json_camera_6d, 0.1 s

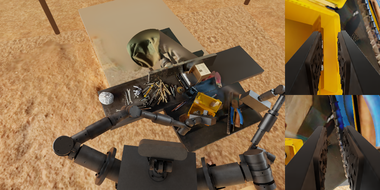R 672 88 1238, -22 40 89, 83 55 -4, 12. L 477 157 1291, 67 -2 74, 74 11 -67, 13. Camera 1240, 0 -53 -85
{"right": {"position": [0.672, 0.088, 1.238], "rotation": [0.506, -0.733, 0.454, 0.833, 0.552, -0.036], "gripper": 0.012}, "left": {"position": [0.477, 0.157, 1.291], "rotation": [0.070, -0.994, -0.088, 0.737, 0.110, -0.666], "gripper": 0.013}}

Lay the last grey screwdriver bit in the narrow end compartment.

{"right": {"position": [0.674, 0.087, 1.237], "rotation": [0.507, -0.735, 0.449, 0.833, 0.551, -0.039], "gripper": 0.012}, "left": {"position": [0.477, 0.157, 1.291], "rotation": [0.069, -0.994, -0.088, 0.738, 0.110, -0.666], "gripper": 0.012}}
